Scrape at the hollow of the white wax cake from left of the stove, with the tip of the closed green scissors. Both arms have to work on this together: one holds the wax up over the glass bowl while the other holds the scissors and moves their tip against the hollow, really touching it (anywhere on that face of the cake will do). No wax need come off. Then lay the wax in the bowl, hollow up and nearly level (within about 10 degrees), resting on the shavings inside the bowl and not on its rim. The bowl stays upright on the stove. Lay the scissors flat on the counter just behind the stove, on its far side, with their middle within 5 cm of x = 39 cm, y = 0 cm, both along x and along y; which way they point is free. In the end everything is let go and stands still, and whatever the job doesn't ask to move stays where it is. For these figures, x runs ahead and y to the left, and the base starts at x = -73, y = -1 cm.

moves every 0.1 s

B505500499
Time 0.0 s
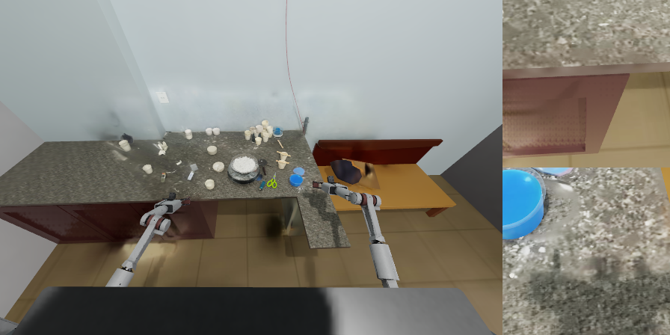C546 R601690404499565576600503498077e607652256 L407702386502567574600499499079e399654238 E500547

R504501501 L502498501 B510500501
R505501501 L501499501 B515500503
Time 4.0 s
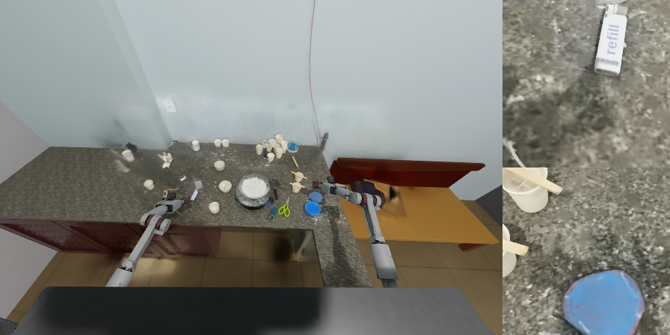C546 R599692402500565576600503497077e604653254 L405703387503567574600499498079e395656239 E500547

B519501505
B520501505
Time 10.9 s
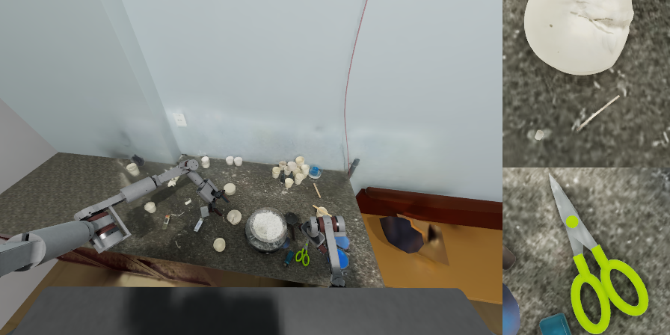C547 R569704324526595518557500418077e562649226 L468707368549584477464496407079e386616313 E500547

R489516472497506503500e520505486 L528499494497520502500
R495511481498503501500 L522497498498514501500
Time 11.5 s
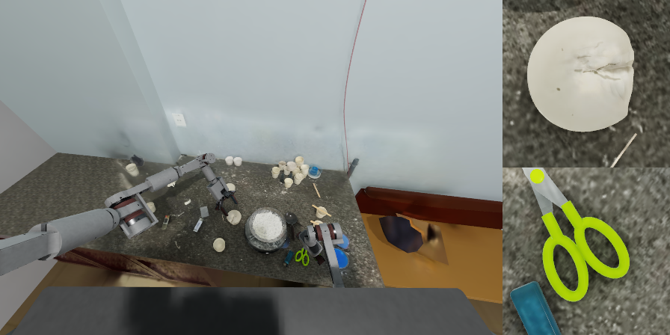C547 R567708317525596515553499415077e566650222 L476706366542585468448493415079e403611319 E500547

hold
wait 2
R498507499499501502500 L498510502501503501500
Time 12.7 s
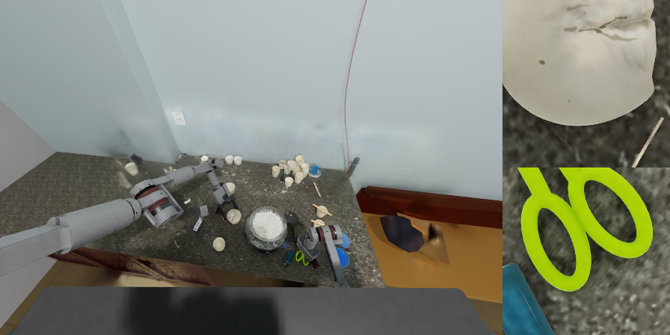C547 R562721313514599508552499415077e572653223 L474719365534588466439493421079e424604322 E500547

R502509500 L506511495
R500511500 L506512496e509504498
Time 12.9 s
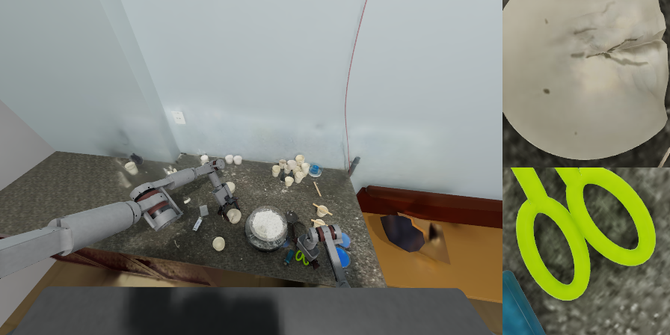C547 R562722314514599508552499415077e574653223 L476721364534587466440493421079e423605321 E500547

R500510500 L504511496e509507499
R500506499 L502506497
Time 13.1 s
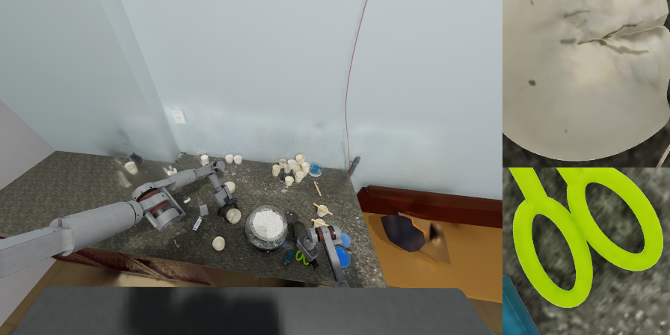C546 R565721316514599508552499415077e577651226 L478720366533588466439493421079e427603323 E500547

R500503500e505506501 L502503499
Re505504501
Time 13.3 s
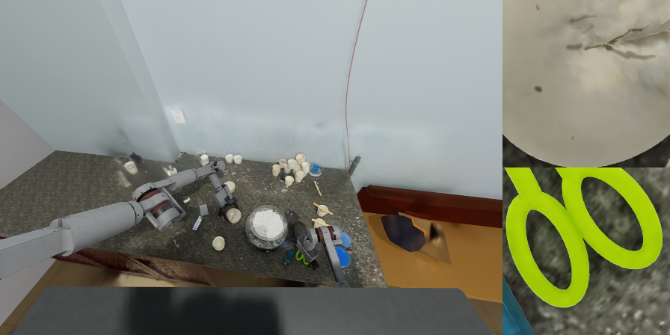C546 R565721316514599507552499415077e577651226 L478719366534588466439493421079e428603323 E500547

hold
hold
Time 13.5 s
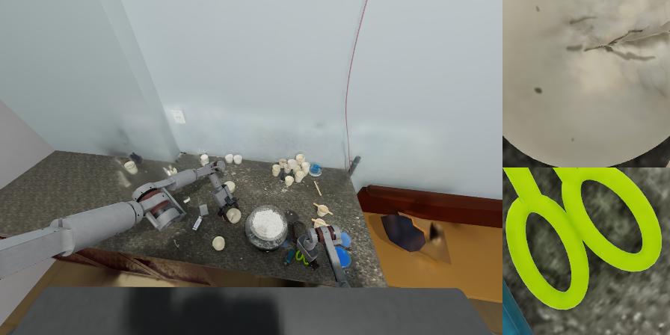C546 R565721316514599507552499415077e578652226 L479719366534588466439493421079e428603323 E500547

hold
R501502500
R501504500
R501504500
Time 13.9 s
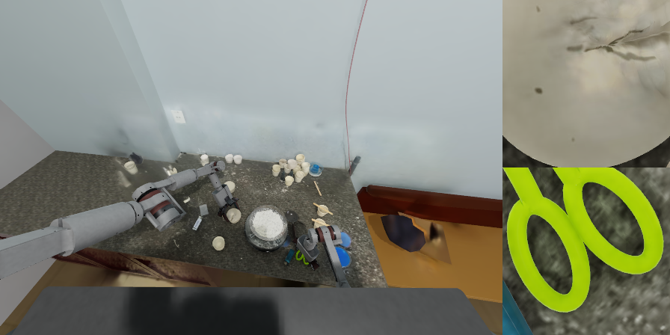C546 R565721316514599508552499415077e578652226 L479719366534588466439493421079e428603323 E500547

R500504500
R500503500
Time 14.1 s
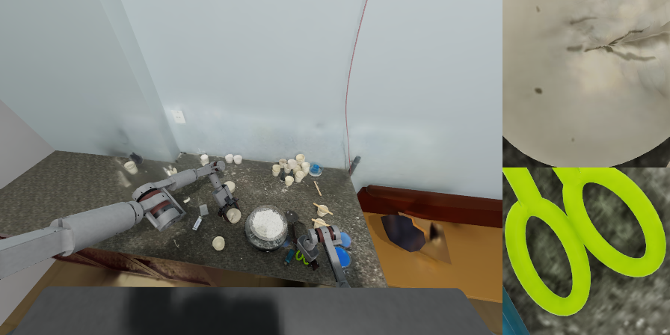C546 R565722316514599508552499415077e578652226 L479719366534588466439493421079e428603323 E500547

R500504500e508502501
R500505500e509502501
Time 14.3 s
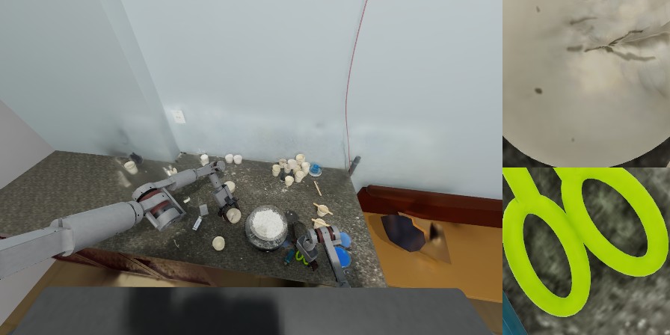C546 R565723316514599507552499415077e579652226 L479719366534588466439493421079e428603323 E500547

R502503500
R500500500
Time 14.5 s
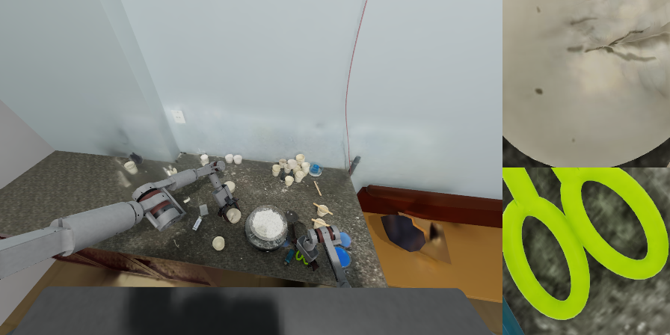C546 R565723316514599507552499415078e580652227 L479719366534588466439493421079e428603323 E500547

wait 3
R501499500
R500497500
R500497500
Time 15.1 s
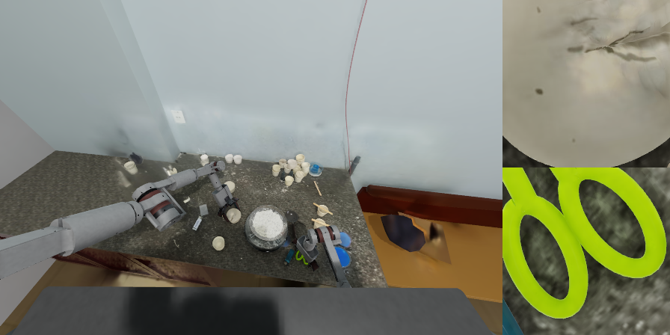C546 R565723316514599507552499415078e580652227 L479719366534588466439493421079e428603323 E500547

R500499500500500500460 L500500500500500500460
R500500500500500500460 L500500500500500500460
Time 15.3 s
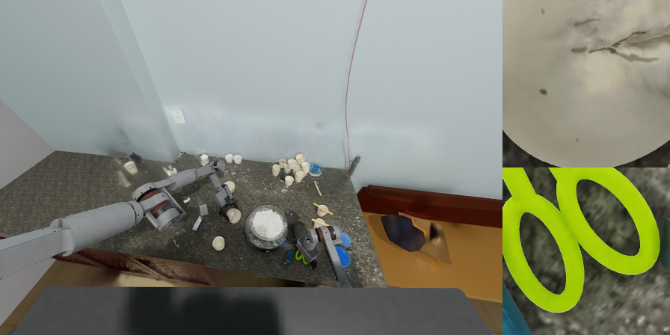C546 R565722316513599508552500415067e580652227 L479719366534588466439493421070e428603323 E500547

R500499501501500500460 L500500500500500500460
R500501500500500500460 L500501500500500500460
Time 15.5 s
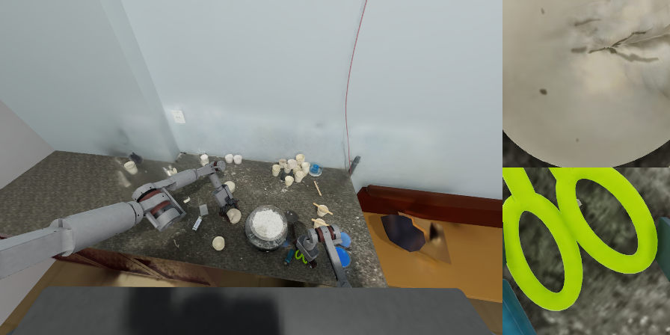C546 R564722316513599508552500415066e580652227 L479719366534588466439493421070e427603323 E500547

R500501500500500500460 L500501500500500500460
R500501500500500500460
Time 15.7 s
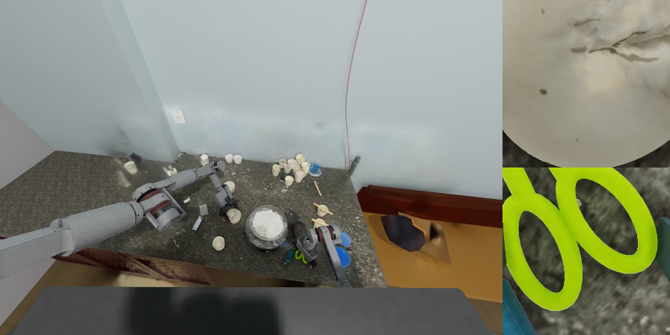C546 R564722316513599508552500415066e580652227 L479719366534588466439493421070e427604323 E500547

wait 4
R502488499 L500495500
R503477498 L500489500
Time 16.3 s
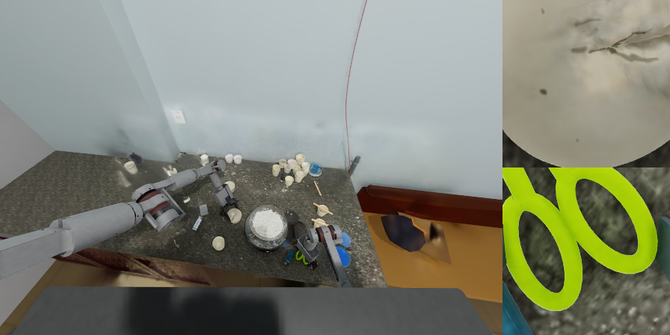C546 R565719315513599507552499415066e580652227 L480717366534587465439493421070e425606322 E500547

R503469499499497498490 L501484500e466527489
R503465499498494497490 L500482500
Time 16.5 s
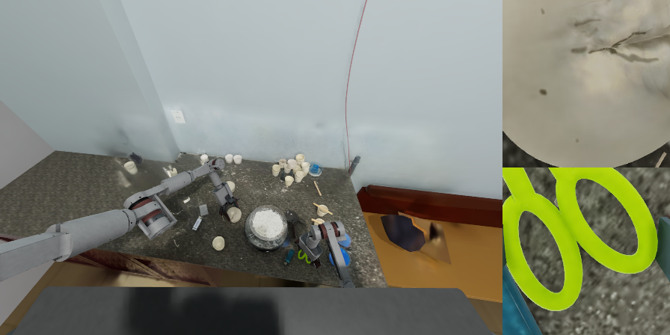C546 R566712314515599506554496416066e580652229 L479714366534587465439492421070e418611320 E500547

R503461500494486492490 L500479499500497500490
R503458500491479488490 L502474500500495500490
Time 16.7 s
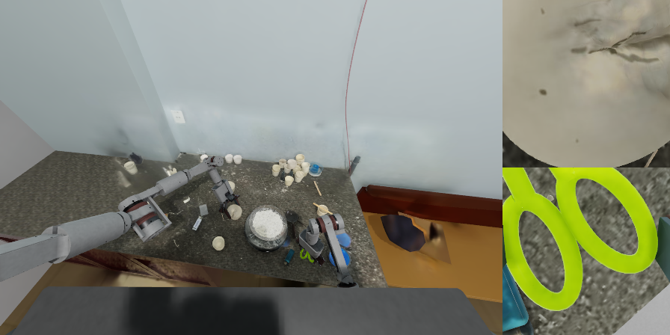C546 R567703313522598501565487425066e580653235 L481708366535587467442493419070e413613319 E500547

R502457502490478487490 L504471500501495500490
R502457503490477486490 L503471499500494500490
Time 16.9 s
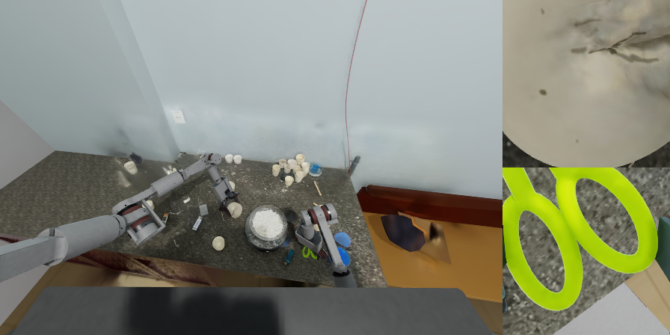C546 R567694313532595498575474439066e581652245 L481701366537588468445493417069e409615318 E500547

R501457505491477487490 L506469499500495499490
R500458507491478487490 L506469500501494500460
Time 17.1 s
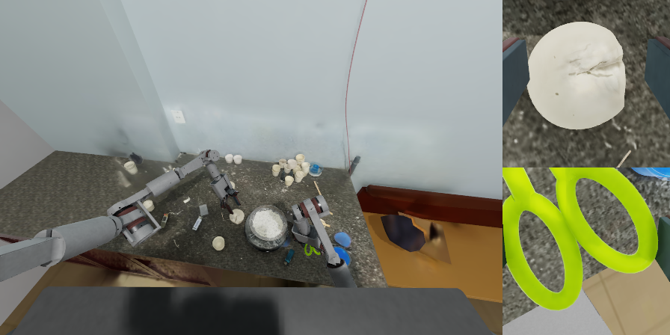C546 R567685313541591497581462456066e581651255 L483694365538587470449493414045e405616317 E500547

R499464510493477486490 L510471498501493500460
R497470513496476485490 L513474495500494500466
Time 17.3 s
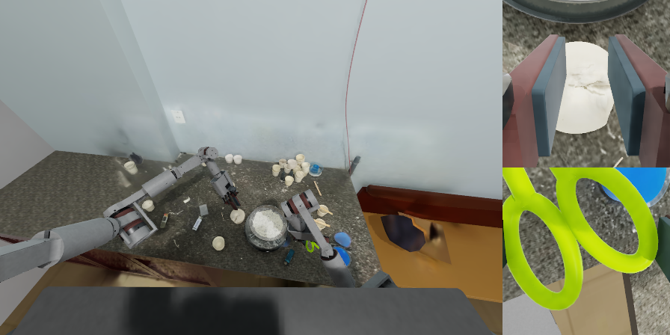C546 R567677315551586502583451473065e582650263 L485688365540587472454493412012e403617316 E500547

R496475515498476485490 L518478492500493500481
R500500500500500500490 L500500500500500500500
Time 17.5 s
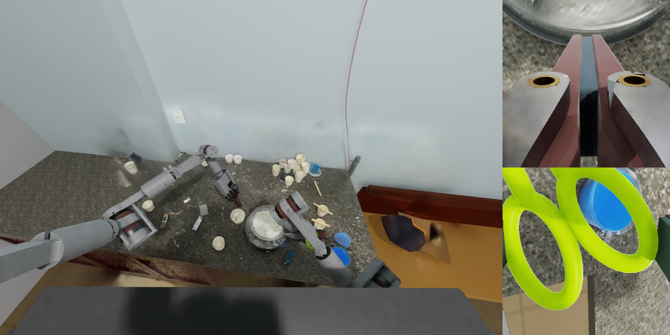C546 R567674317557582507582445483065e583649268 L488684363541587473457493410000e403618315 E500547

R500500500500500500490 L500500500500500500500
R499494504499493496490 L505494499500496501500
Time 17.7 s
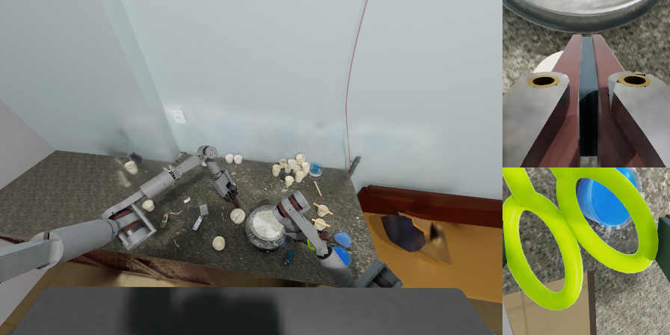C546 R568674316558582505581444483065e583649268 L486686364540588473458491410000e402618315 E500547

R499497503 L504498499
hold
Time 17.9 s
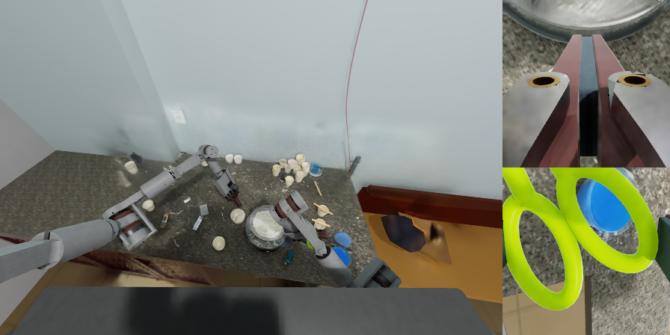C546 R567673317558581508581443486065e583648269 L488684364541588474458493409000e403618315 E500547

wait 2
L498507501500504500520
L496515502500508500520
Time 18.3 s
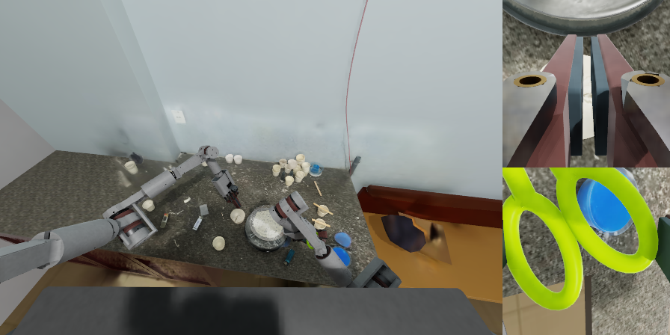C546 R567673317558581508581443486065e583648269 L487685364540588473456492410004e403617315 E500547

L495523504500512500540
L493530506500515500540
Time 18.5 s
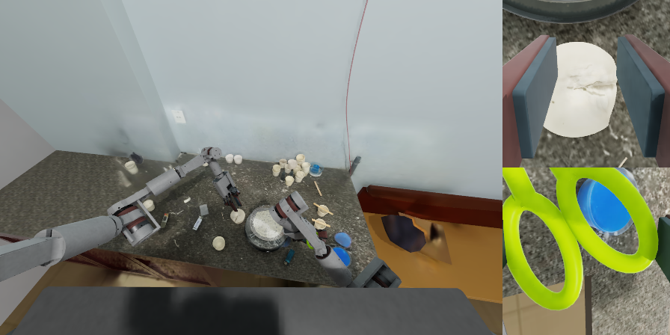C546 R567673317558581508581443486065e583648269 L485691364537588470448493415029e406615317 E500547

L494526505500511500540
L496518503500508501531
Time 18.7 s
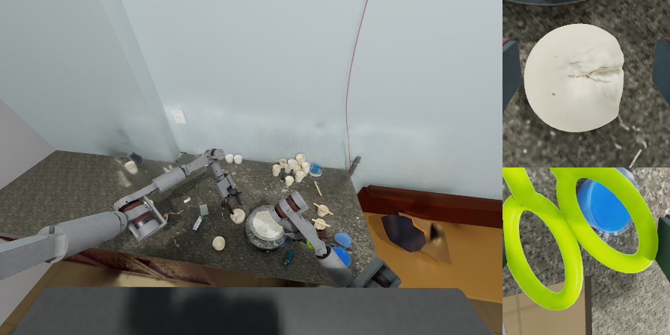C546 R567673317558581508581443486065e583648269 L484697365533588466439493421066e412612320 E500547

L498509501500505501518
L500502500499501500508
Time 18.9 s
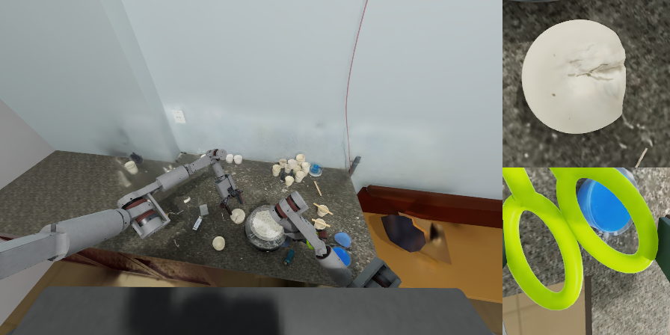C546 R567673317558581508581443486065e583648269 L484699366532588465437492423078e414610321 E500547

hold
hold
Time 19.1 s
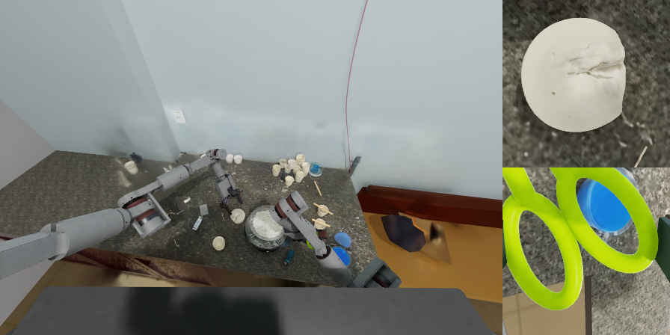C546 R567673317558581508581443486065e583648269 L484699366532588465436492423078e415610321 E500547

hold
hold
L498511503501501501500
